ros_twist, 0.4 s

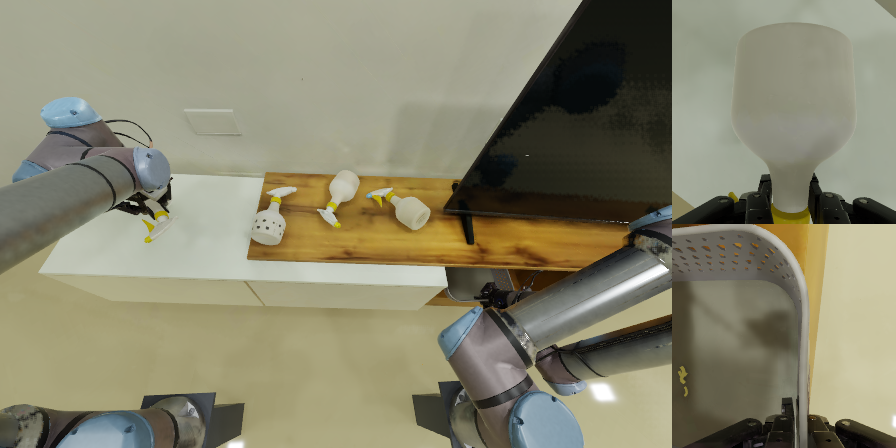R 345 -579 173, 34 15 -93, -94 0 -34, 4. L 518 463 548, -3 -2 -100, 55 -83 0, 31. Camera 75 1 1177, 53 -4 -85, -4 -100 2

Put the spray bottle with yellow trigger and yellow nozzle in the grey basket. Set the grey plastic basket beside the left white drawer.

right_twist: {linear: {x: -0.229, y: -0.117, z: 0.116}, angular: {x: -0.03, y: 0.03, z: 0.70}}
right_gripper: {position: 0.000}
left_twist: {linear: {x: -0.020, y: 0.208, z: 0.025}, angular: {x: 0.12, y: -0.14, z: 0.22}}
left_gripper: {position: 0.010}
